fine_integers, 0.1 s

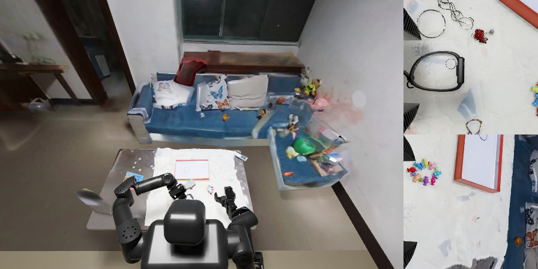R 361 -224 123, 77 14 -62, 17 -99 -1, 94. L 330 55 51, 10 -15 -98, -82 -57 0, 80. Camera -102 -52 1259, 67 -2 -74, -1 -100 2
36068,-22369,12325,-27446,-2207,-13304,9440,33049,5499,5055,27026,-14063,2384,8002

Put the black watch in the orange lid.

36068,-22369,12325,-27446,-2207,-13304,9440,33808,4543,3885,26624,-14739,2354,8086
